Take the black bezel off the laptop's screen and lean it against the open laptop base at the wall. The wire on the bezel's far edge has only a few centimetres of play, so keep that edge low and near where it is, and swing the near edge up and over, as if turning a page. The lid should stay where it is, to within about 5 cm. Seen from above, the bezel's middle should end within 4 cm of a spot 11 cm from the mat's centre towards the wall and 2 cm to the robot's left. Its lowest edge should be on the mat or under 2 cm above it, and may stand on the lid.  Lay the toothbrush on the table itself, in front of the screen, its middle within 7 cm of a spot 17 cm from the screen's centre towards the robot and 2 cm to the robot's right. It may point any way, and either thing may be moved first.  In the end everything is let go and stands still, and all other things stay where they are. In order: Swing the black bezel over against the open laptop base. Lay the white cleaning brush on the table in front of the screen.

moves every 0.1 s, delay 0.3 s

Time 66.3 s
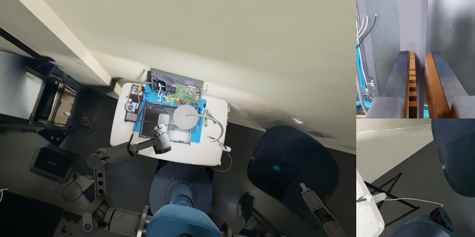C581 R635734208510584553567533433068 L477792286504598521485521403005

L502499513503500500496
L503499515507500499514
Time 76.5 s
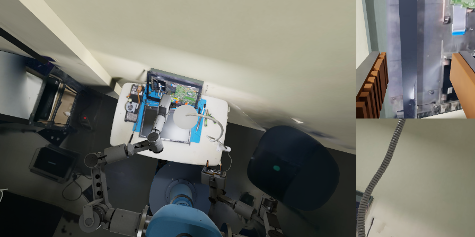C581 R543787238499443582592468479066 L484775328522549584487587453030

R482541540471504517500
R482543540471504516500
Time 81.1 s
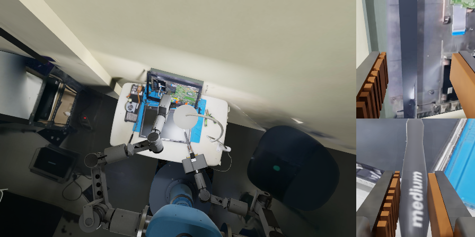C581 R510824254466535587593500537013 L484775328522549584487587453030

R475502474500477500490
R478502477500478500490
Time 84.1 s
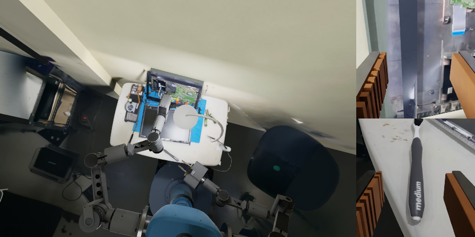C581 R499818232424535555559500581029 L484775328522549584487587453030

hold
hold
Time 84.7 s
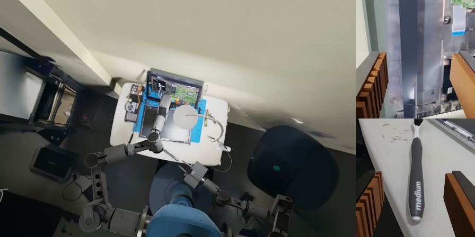C581 R499818232424535555559500581029 L484775328522549584487587453030

hold
hold
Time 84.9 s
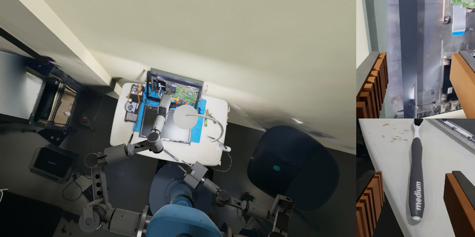C581 R499818232424535555559500581029 L484775328522549584487587453030

hold
hold
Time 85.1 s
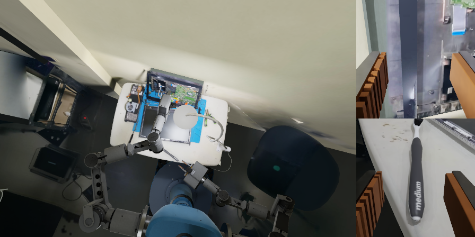C581 R499818232424535555559500581029 L484775328522549584488587453030

done
